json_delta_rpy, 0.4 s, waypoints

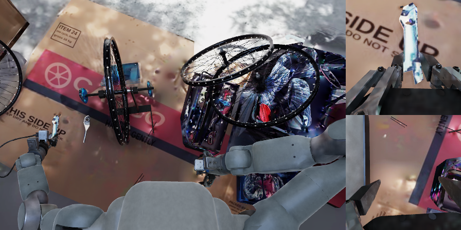R 211 -119 262, -1 38 -93, 100 1 0, 101. L 421 632 16, 64 2 -77, 3 -100 0, 27. Camera 73 -6 1461, 31 0 -95, 1 -100 0

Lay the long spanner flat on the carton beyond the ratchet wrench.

{"right": {"position": {"x": 0.1, "y": 0.0, "z": 0.0}, "rotation": {"roll": 0.0, "pitch": 0.0, "yaw": 0.1}, "grip": 1.00}, "left": {"grip": 0.90}}
